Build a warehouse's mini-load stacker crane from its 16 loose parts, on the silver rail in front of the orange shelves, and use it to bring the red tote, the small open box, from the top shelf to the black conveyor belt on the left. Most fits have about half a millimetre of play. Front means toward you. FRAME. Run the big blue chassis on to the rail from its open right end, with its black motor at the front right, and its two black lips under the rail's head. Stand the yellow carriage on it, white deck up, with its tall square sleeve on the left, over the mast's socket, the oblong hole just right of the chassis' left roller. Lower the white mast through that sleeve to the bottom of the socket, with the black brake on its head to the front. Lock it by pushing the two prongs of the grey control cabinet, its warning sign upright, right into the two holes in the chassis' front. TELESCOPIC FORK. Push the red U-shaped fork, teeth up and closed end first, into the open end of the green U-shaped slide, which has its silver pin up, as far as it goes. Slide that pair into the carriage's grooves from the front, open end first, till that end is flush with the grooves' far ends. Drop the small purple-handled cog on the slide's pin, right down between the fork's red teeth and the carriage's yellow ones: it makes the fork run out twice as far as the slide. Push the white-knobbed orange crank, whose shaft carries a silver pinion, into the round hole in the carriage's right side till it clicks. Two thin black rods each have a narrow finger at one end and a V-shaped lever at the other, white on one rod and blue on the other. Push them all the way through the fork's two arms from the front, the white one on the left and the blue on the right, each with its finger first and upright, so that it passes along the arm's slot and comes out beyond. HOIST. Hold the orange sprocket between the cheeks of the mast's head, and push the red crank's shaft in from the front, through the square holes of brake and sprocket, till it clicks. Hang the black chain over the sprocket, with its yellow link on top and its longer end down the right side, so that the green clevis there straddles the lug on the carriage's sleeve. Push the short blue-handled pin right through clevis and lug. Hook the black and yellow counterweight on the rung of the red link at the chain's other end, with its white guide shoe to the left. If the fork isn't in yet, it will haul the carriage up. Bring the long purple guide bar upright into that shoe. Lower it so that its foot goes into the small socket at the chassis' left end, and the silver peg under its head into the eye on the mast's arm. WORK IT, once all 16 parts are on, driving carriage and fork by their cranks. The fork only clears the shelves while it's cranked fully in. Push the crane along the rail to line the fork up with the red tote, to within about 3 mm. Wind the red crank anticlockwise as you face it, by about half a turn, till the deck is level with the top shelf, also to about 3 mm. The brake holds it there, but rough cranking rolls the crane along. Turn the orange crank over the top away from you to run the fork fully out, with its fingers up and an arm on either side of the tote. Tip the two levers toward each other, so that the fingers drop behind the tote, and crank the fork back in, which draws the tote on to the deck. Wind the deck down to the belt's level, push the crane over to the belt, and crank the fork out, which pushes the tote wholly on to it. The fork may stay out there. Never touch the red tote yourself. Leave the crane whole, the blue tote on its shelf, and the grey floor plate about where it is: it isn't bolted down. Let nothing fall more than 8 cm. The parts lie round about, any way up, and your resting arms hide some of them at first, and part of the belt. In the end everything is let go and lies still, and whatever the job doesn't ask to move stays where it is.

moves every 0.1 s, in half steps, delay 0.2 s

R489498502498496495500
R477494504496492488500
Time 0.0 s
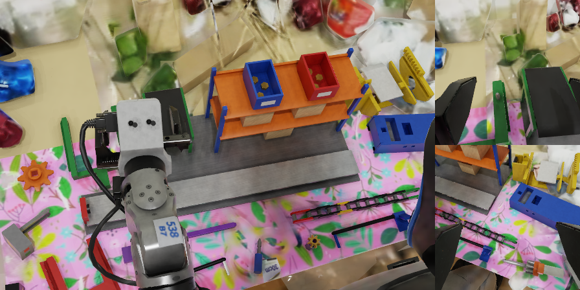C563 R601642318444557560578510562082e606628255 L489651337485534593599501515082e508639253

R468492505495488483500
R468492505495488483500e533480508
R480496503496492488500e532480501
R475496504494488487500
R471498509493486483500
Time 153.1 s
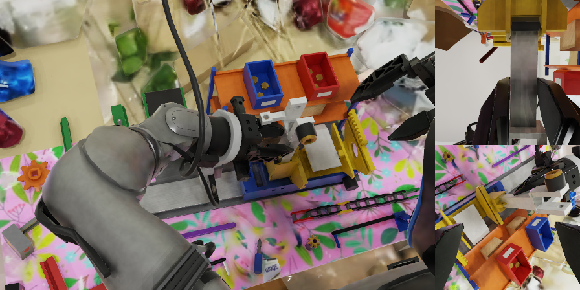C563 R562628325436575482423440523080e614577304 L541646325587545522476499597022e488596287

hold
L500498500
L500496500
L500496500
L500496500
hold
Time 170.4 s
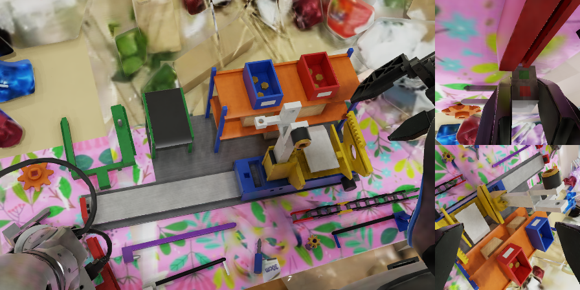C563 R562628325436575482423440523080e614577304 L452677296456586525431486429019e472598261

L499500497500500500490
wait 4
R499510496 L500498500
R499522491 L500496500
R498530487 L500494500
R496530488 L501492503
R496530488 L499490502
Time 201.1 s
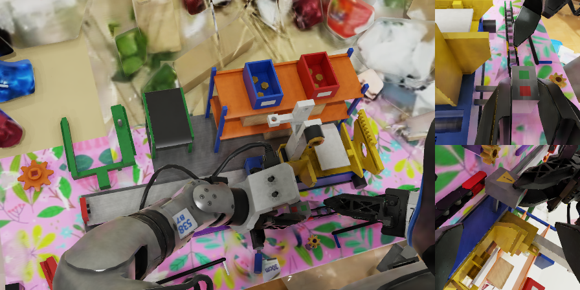C563 R559664311415544528449417477080e619604296 L549668310588545515518499402019e487619274

hold
hold
L500500500
L501500498
L501500496
L501500496
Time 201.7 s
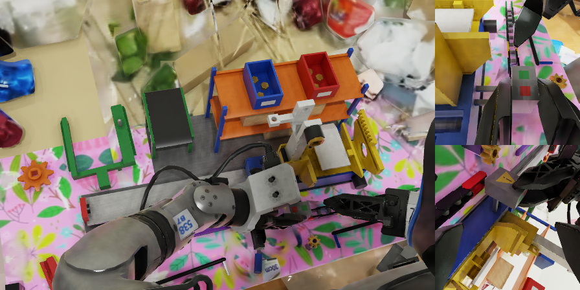C563 R559664311415544528449417477080e619604296 L549668310588545516519499402019e487619274

hold
hold
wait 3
L502500501500498500490
L501500503499496502490
L502500505499494502490
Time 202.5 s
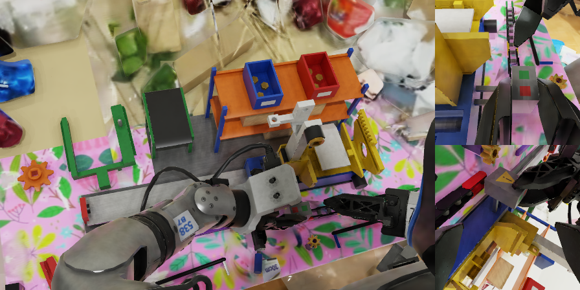C563 R559664311415544528449417477080e619604296 L549668310588545517520499402019e486619273

L502500507501492503490
L500500511501492504490
L498500516501494503490
L494502521
L492500523
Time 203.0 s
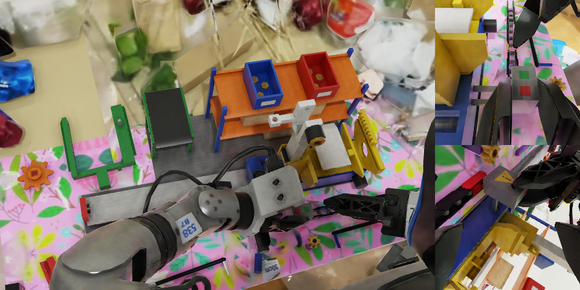C563 R559664311415544528449417477080e619604296 L550668309587546519522499402019e486619273

L490500526
L489500530501494503490
L489502530501494503490
L489500526501494503490
L500500500500500500490
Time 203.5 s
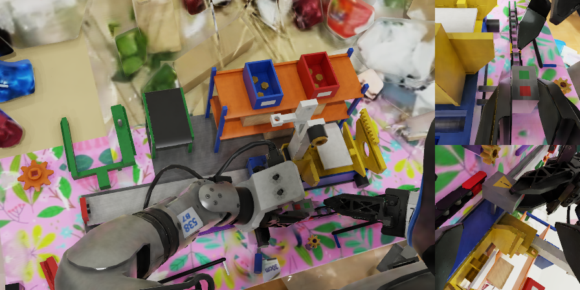C563 R559664311415544528449417477080e619604296 L550668311588545517520498402019e487619274

hold
hold
hold
L499500504
L499500504500500500520
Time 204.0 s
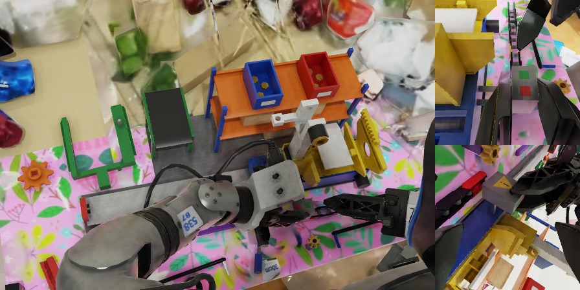C563 R559664311415544528449417477080e619604296 L550668311588545517520498402019e487619274

L499500504500500500521
L496500505500498500514
L493504508
L493504508
L493504508
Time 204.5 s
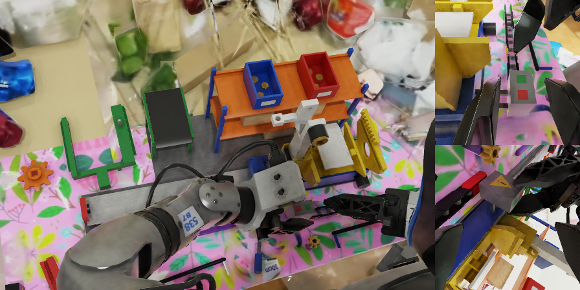C563 R559664311415544528449417477080e619604296 L551668310588544515518498402038e487619275

L495504507
L495504509
L493504508
L493504508
L493504508
L493504508
L493504508
L493504508
L493504508
L494504506
L496502505
L498502506
L499502504
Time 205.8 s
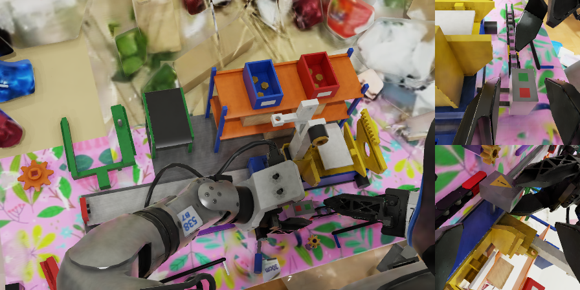C563 R559664311415544528449417477080e619604296 L551668311588545516519498402038e487619274

hold
hold
hold
R509492499 L496498501
R518484498 L491496501
R521476495 L490494498
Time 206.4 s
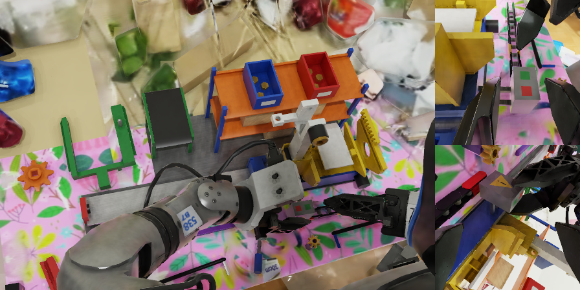C563 R560663312415545528449417477080e619603295 L550668311588545516519498402038e487619274

R521476490 L492492497
R519476488 L492490497
R517478489 L494490498
R519478490 L496492499
R521478490 L500492500
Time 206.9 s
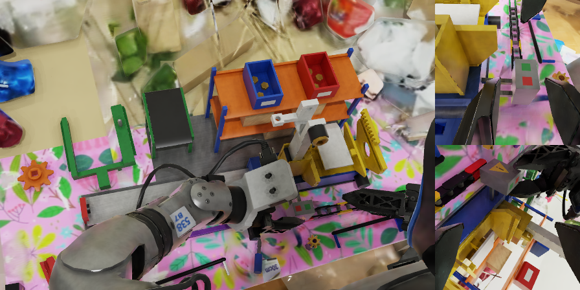C563 R565658312415545529449417477080e622598294 L548668311587546517520498402038e486618274

R521478489 L499492502
R521478489 L499494502
R521478489 L499494502
R521478490 L499494502
R517482489 L499494502
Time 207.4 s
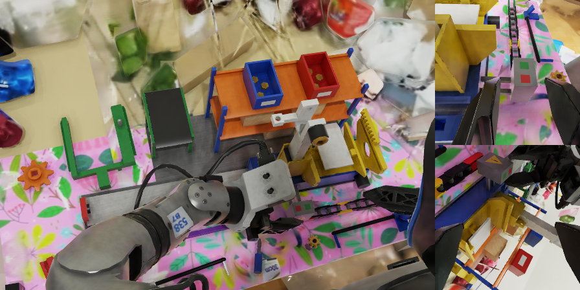C563 R570653311415544529449417477080e624592292 L547668310588545517520497402038e485618273

R510490491 L490492498504500501500
R503498492 L479490494504498501500
R500500494 L474488490506496502500
R501502496 L475492487506492502461
R501502496 L476498483508490503461
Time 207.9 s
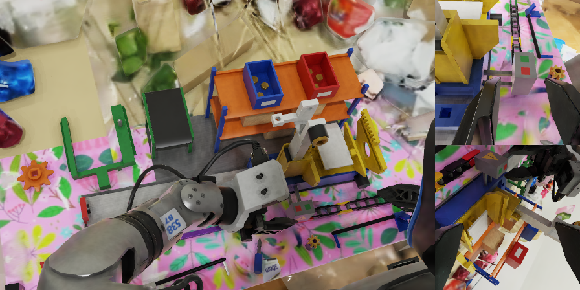C563 R572651310415544529449417477080e624589291 L543666310587546520523499403038e483617271

R501502496 L477500481508490503476
R501502496 L476502478509490503500
R501502496 L485500484508494503500
L490504481513486505500
L490510479519476507500
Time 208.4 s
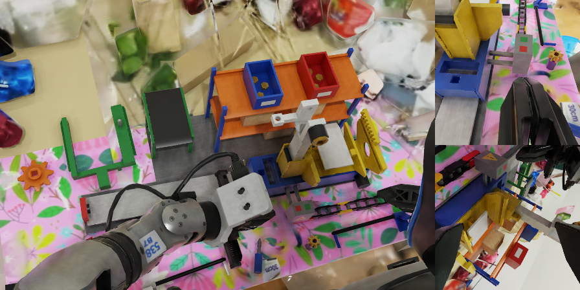C563 R572651310415544528449417477080e624589291 L537667307583547530532505405000e479615265

L503514480521470506500
L521510489524472504500
L522508493518480504500
L522508493513486505500
L523508496512490502500
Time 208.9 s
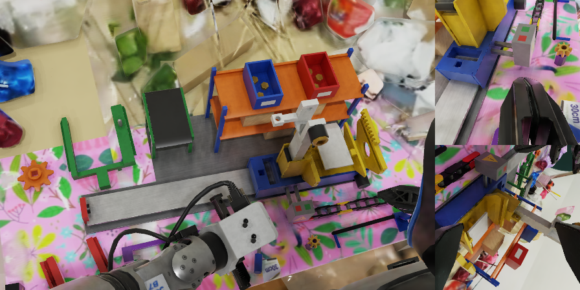C563 R572651310415544528450417477080e624589291 L538669305572544553550519416000e479617260

L528510493510490502500
L524510494508492501500
L519512494508492503500
L513510494506494502500
L513510494503496503500
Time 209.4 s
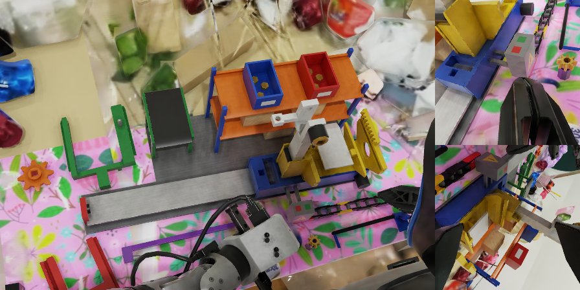C563 R573651310415544528449417477080e624589291 L543670306567540563558526423000e482622259

L515508495503498503500
L517508493504498501500
L516508491504498501500e513516488
L513508492
L512504496504498501500
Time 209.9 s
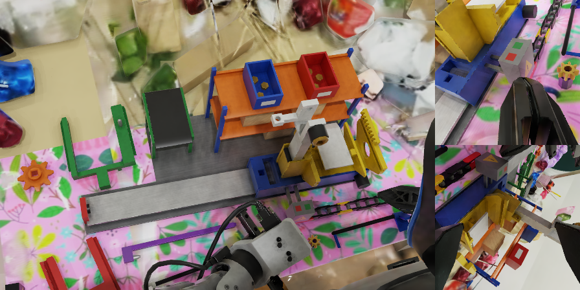C563 R573651310415544528449417477080e624589291 L546671306564538567561528426000e485625259

L510504497
L510504495
L511506493502500501500
L515506495
L515506495502500501500
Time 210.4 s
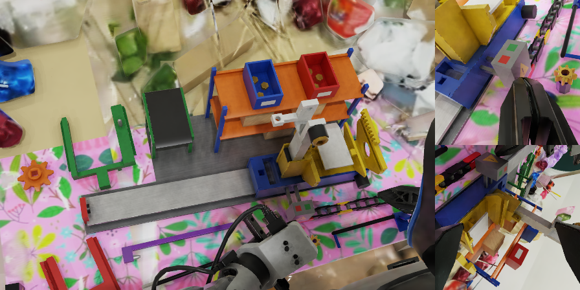C563 R573651310415544528449417477080e624589291 L547672307562537569563530428000e487627258

L513506494
L513506494502500501500
L513506494
L513506492502500501500
L509504493
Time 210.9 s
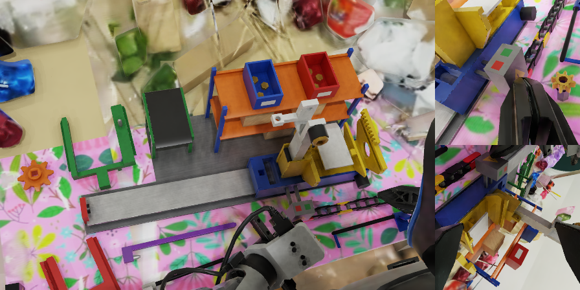C563 R573651310415544528449417477080e624589291 L549673307561536571564531429000e489629259

L507502492
L505502491
L505502491
L507500492
L507500492
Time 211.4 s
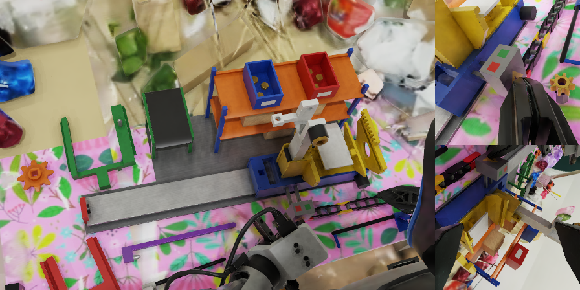C563 R573651310415544528449417477080e624589291 L550673307560536571564531430000e489630259

L507500492
L507500492
L507500492
L507500492
L507500492
L505500491
L505500493
L505500493
L502500494
L502500494
L502500494
L502500494
L502500494
L501500496
L501500496
L501500496
L501500496
L501500496
L503500497
L503500497
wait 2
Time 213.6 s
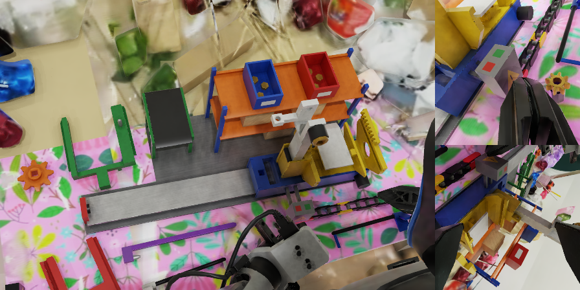C563 R573651310415544528449417477080e624589291 L550673307561536571564531429000e490630259

L501500503
L498500506
L496500511
L494500517
L492500521
L494498521
L494498523
L490498526
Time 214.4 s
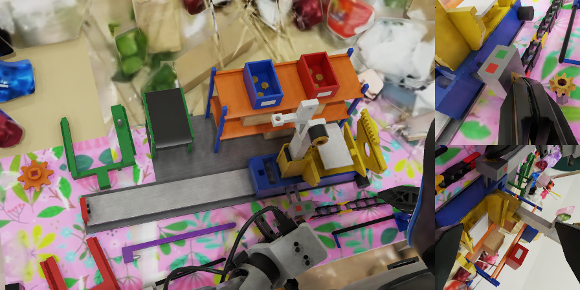C563 R573651310415544528449417477080e624589291 L551673308562536569562531428000e490630259

L487498529502494501500
L485498529502494501500
L491498524
L491498524
L491496524
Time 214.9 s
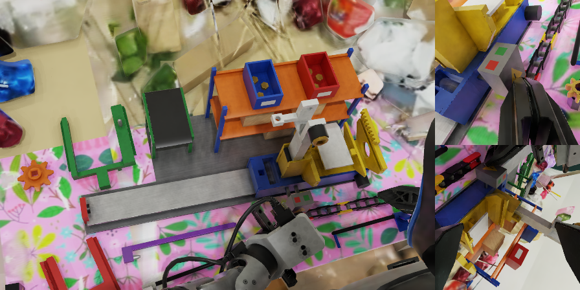C563 R573651310415544528449417477080e624589291 L549674311561536570563531429000e490629261

L491496524
L492496521
L493498519
L493496519
L493496519
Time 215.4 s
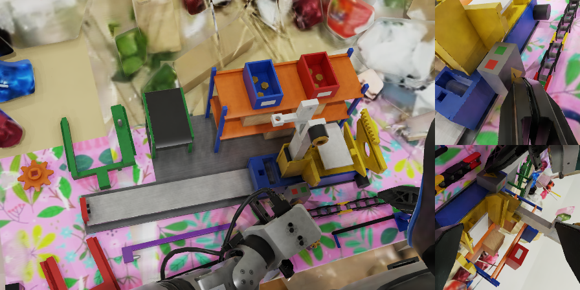C563 R573651310415544528449417477080e624589291 L549674314561536570563531429000e490629262

L494496517
L495496515
L495496515
L493496512
L493494512
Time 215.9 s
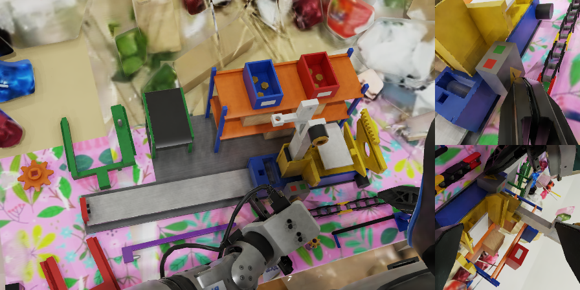C563 R573651310415544528449417477080e624589291 L549674315562537570563531428000e491629263

L496494511
L496494511
L496494511
L496494511
L496494511
L496494511
L497496508
L497498508
L495498507
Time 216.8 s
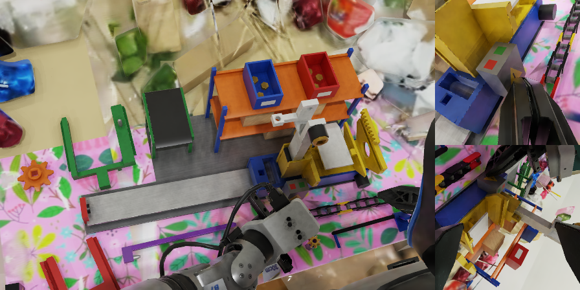C563 R573651310415544528449417477080e624589291 L548674315561536570563531429000e490629263

L495498507
L495498507
L496498505
L496498505
L496498505
L496498505
L496498505
L496498505
L496498505
L496498505
L500500500500500500500
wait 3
L502500490
L505500481
L497496473
L491494467
L492496463
L501498462496506499500
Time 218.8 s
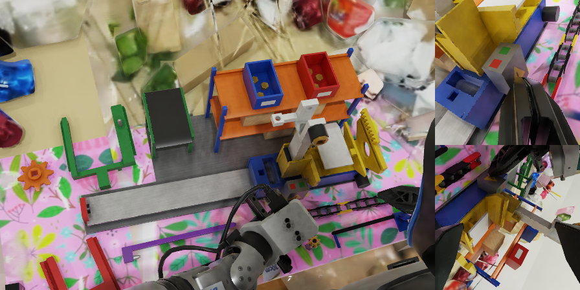C563 R573651310415544528449417477080e624589291 L546672315559535573565532432000e488628262

L486492461495514513500
L470486459495522526500
L460486458494528534500
L465490455494530534500
L463494457493530536500
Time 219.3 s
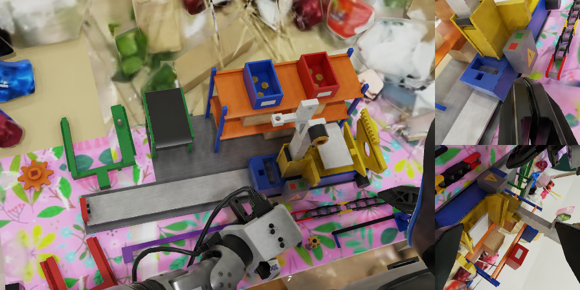C563 R573651310415544528449417477080e624589291 L537668311558543569556541428000e481620260

L461496456493530538500
L458500457493528538536
L456502456493528538536
L454502458493528538525
L451502459493526538506
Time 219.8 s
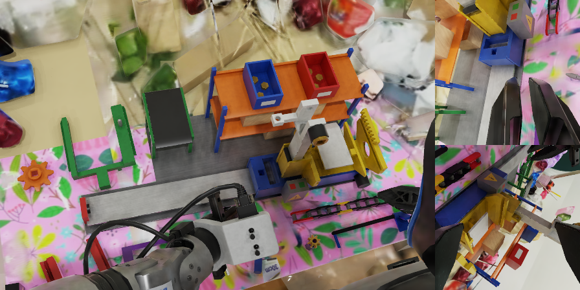C563 R573651310415544528449417477080e624589291 L525664307555559559528554420029e474607258

L451504459493526538500
L449506458495526538500
L447508459494526540500
L446508461494526540500
L446510461493526538500
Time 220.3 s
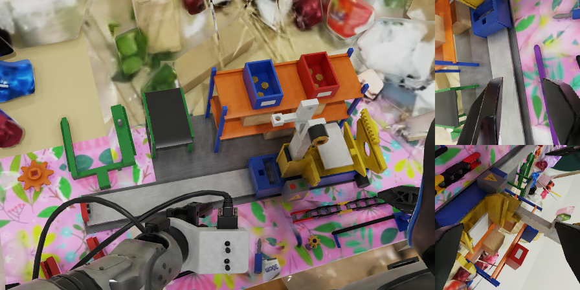C563 R573651310415544528449417477080e624589291 L512662302544574551497558418034e471597253

L444510461493526538500
L442512462492524540500
L439512463493524542500
L439514463493524542500
L439512463494524540500
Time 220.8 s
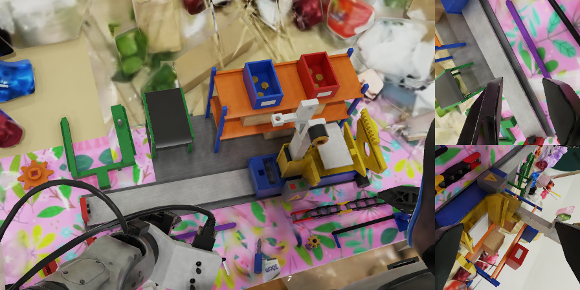C563 R573651310415544528449417477080e624589291 L500661298529585545466553422034e471590248

L436514464494522540500
L432516465493522542500
L432516465493522542500
L431518462493522542500
L429518461493520544500
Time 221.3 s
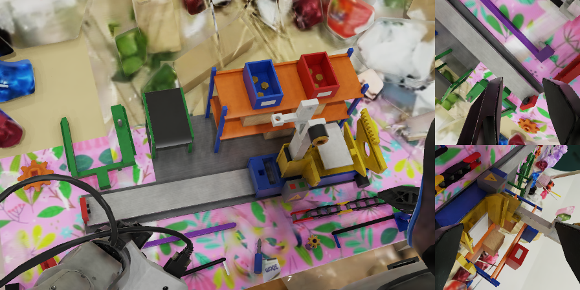C563 R573651310415544528449417477080e624589291 L488661294511590542439540431034e472587244

L429520461493520544500
L432518465493518542500
L438518467493516536500
L446516468494512530500
L463514472495506519500
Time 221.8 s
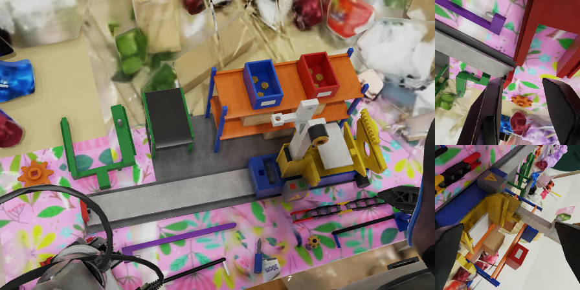C563 R573651310415544528449417477080e624589291 L476663290493590542420520444034e472585243

L467514473494502517500
L468514476494502517500
L469516474494504517500
L471516475494504517500
L473514475493502514500
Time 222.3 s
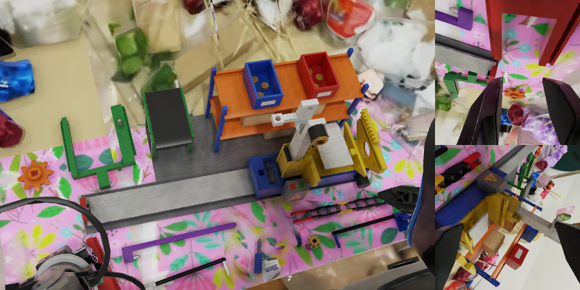C563 R573651310415544528449417477080e624589291 L471664289485589544415511449034e472586242

L473514475493502514500
L472514473493502514500
L477514475493500512500
L483512477493498508500
L489510479494498506500
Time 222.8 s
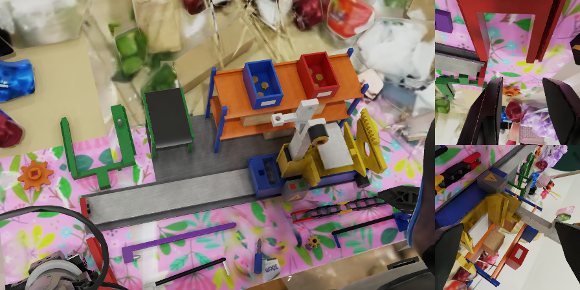C563 R573651310415544528449417477080e624589291 L467665288480587545412505452034e472586242

L487510476492496504500
L489510477492496504500
L489510477492496504500
L489510477492496504500
L489510477492496504500
L489510477492496504500
L489510477492496504500
L489510477492496504500
L490508481494496504500
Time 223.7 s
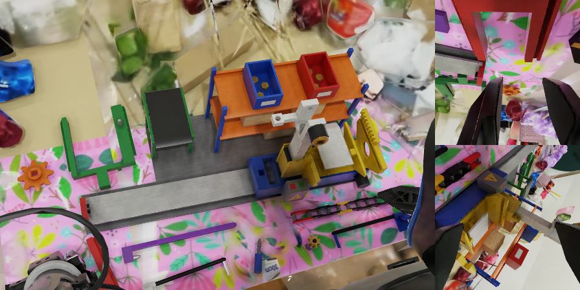C563 R573651310415544528449417477080e624589291 L467665287480587545412504452034e472586242

L491504488
L496502494
L497500497
L498500495
L499502496
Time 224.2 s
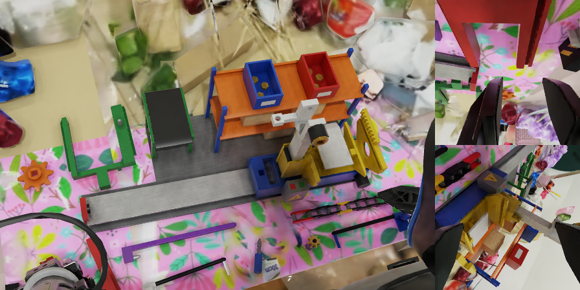C563 R573651310415544528449417477080e624589291 L466666285478588542413502451034e472587243

L497502497
L497502497
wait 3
L496512501
L492524504
L489532507
L487532508499498502500
L487528508
L488522509
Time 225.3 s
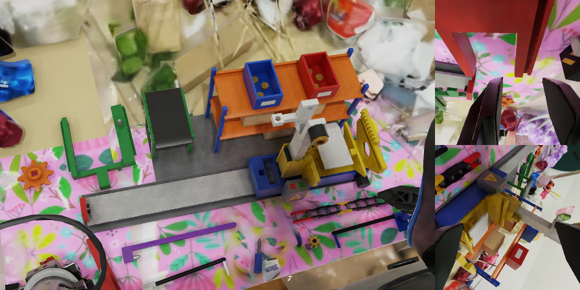C563 R573651310415544528449417477080e624589291 L465671287478588542412501452034e472590245

L490512505
L492510504
L494512504
L495514507
L494512504
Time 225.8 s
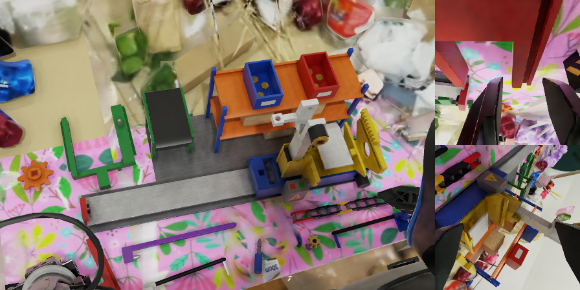C563 R573651310415544528449417477080e624589291 L464675288477588542413501451034e471594247

L494510504
L496510505
L496510505
L497506503
L497502501
